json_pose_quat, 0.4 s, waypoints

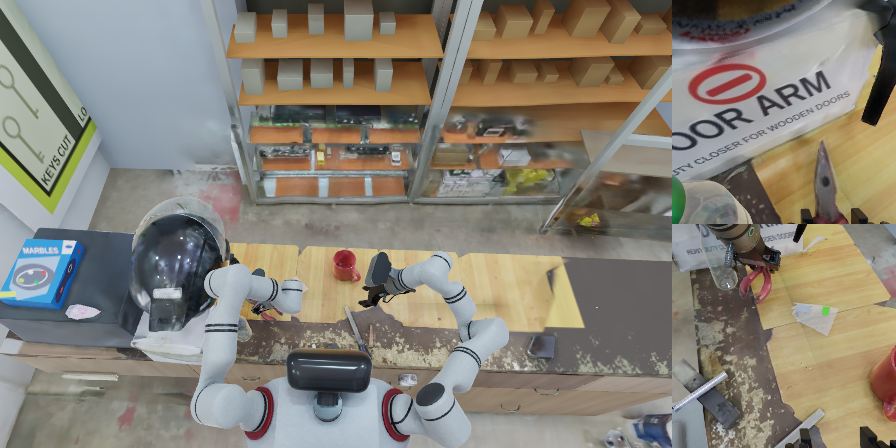R 359 -102 199, 13 49 -86, 97 -26 0, 44. L 373 248 76, 25 43 -86, 86 -50 0, 35. Camera -138 -9 1342, 55 0 -83, 2 -100 1
{"right": {"position": [0.359, -0.102, 0.199], "rotation": [0.158, -0.767, -0.586, -0.207], "gripper": 0.044}, "left": {"position": [0.373, 0.248, 0.076], "rotation": [0.130, -0.837, -0.481, -0.226], "gripper": 0.035}}

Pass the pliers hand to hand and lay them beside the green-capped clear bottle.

{"right": {"gripper": 0.045}, "left": {"position": [0.373, 0.248, 0.058], "rotation": [0.130, -0.837, -0.483, -0.224], "gripper": 0.000}}
